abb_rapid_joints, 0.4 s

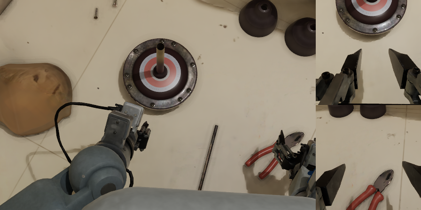R joints -109 70 27 111 27 -10 17, 286 -295 140, 75 -10 -66, -17 -98 -4, 81. L joints 78 -56 11 -123 -55 42 -50, 293 86 176, 49 -15 -86, -26 -97 3, 37. Camera 100 28 1198, 22 1 -97, 6 -100 0
T_ROB_R: MoveAbsJ [-109.4,69.9,26.8,111.3,27.2,-9.7,17.2], vmax, fine, tool0;
T_ROB_R: g_MoveTo 80.6;
T_ROB_L: MoveAbsJ [78.5,-55.6,10.6,-122.6,-55.2,42.2,-49.8], vmax, fine, tool0;
T_ROB_L: g_MoveTo 36.7;

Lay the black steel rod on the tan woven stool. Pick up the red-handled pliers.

T_ROB_R: MoveAbsJ [-106.8,74.1,23.8,109.0,27.6,-9.7,23.3], vmax, fine, tool0;
T_ROB_R: g_MoveTo 80.1;
T_ROB_L: MoveAbsJ [66.2,-60.4,22.0,-117.5,-69.9,42.3,-64.0], vmax, fine, tool0;
T_ROB_L: g_MoveTo 36.4;
